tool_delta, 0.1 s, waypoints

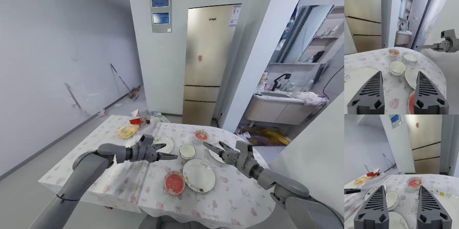R 257 495 419, -35 33 88, 92 27 27, 119. L -13 523 385, 77 48 42, 56 -20 -81, 119. Base. Camera 696, 0 55 84, 100 0 0

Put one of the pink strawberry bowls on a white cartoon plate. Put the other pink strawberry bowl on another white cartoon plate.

R499501500500500500500 L442542519477470507499 B500500500
